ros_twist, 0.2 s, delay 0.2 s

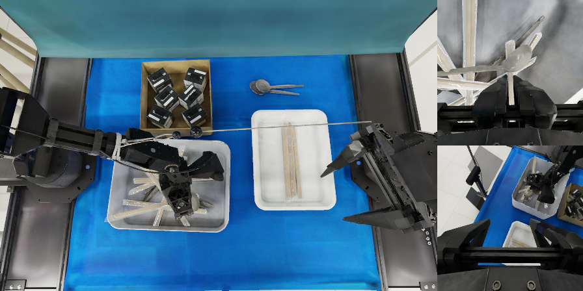R -114 -186 373, -27 68 -69, 93 38 1, 70. L -99 125 49, -35 4 -94, -88 -36 31, 7. Camera -157 6 832, 26 1 -96, 0 -100 -1

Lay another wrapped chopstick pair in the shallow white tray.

right_twist: {linear: {x: 0.000, y: 0.000, z: 0.000}, angular: {x: 0.00, y: 0.00, z: 0.00}}
right_gripper: {position: 0.070}
left_twist: {linear: {x: 0.014, y: 0.072, z: 0.148}, angular: {x: -0.27, y: -0.11, z: 0.00}}
left_gripper: {position: 0.000}
